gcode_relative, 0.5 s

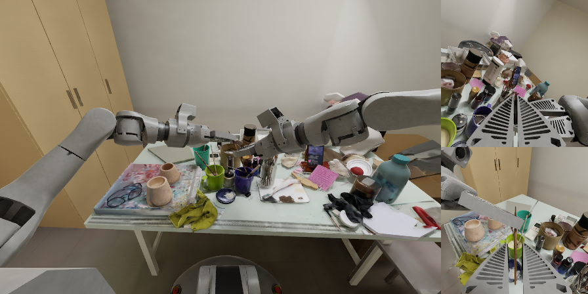R 310 -44 253, 58 58 -58, 71 -71 1, 27. L 339 -18 292, 41 -85 -32, -63 -52 57, 3. Base. Camera -237 25 593, 86 0 -50, 0 -100 -1

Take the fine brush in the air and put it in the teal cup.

T1 G91 G1 X-5.6 Y-9.6 Z4.6 A-0.2 B0.4 C0.3 S30.4
T2 G91 G1 X0.0 Y0.0 Z0.0 A0.0 B0.0 C0.0 S0.0
